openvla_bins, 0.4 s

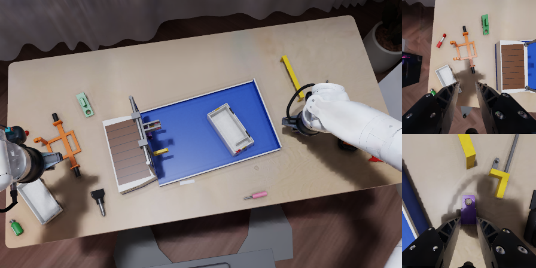R 307 -9 1041, 1 19 98, 100 7 -2, 29. L -383 83 830, -5 13 99, 97 -24 8, 29. Camera 999, 0 -32 -95

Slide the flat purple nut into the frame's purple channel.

128 127 123 128 128 128 0 128 128 128 128 128 128 84
